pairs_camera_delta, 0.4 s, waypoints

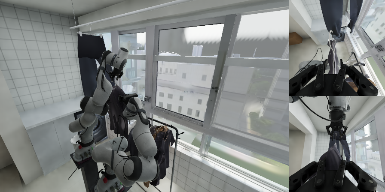R -215 -18 1133, -59 -56 58, 78 -22 58, 49. L -300 -165 1201, -40 59 71, 79 -18 59, 50. Camera 2101, 1 -94 -35

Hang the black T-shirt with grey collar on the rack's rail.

R: position x=+0 y=+0 z=+0 grip=-40 | L: position x=-4 y=+18 z=+9 rotation rx=+0.6 ry=+0.1 rz=-1.3 grip=-1
